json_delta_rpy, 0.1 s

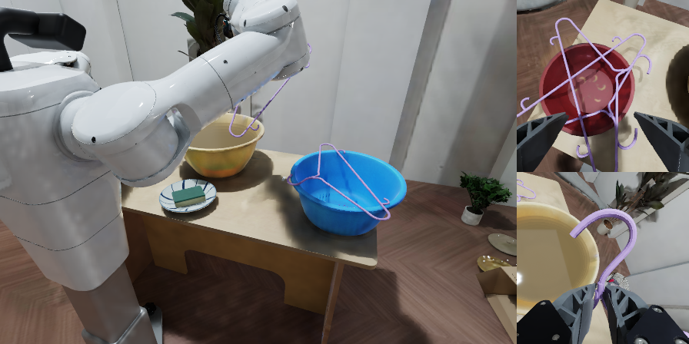R 646 -82 448, 65 35 -68, 76 -34 55, 14. L 422 388 227, 38 20 -90, 47 -88 0, 78. Camera -286 -516 637, 79 33 -51, 38 -92 0

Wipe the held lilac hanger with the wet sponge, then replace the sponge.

{"right": {"position": {"x": 3.3, "y": 10.7, "z": -2.0}, "rotation": {"roll": 1.2, "pitch": -1.3, "yaw": -0.6}, "grip": 0.00}, "left": {"position": {"x": -1.2, "y": -10.8, "z": -0.3}, "rotation": {"roll": 0.1, "pitch": 0.3, "yaw": -2.1}, "grip": 1.00}}
